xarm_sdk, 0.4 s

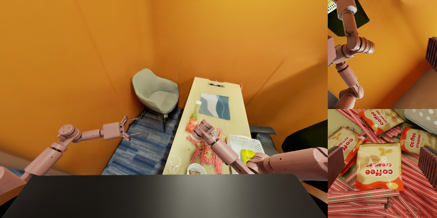R 434 -382 71, 29 -65 -70, -91 -42 1, 69. L 408 140 285, 22 -98 0, 80 18 57, 81. Base. Camera 60 0 795, 69 0 -73, -1 -100 0
right.set_servo_cartesian([434.1, -382.3, 71.4, 179.1, -45.4, -64.5])
right.set_gripper_position(725)
left.set_servo_cartesian([408.0, 140.5, 284.5, 89.8, 55.4, 12.5])
left.set_gripper_position(846)
base.move(0.0, 0.0, 0.0)

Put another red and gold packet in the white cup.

right.set_servo_cartesian([436.2, -383.5, 34.9, 178.8, -51.0, -64.1])
right.set_gripper_position(730)
left.set_servo_cartesian([408.0, 140.5, 284.6, 89.8, 55.4, 12.6])
left.set_gripper_position(850)
base.move(0.0, -0.1, 0.0)
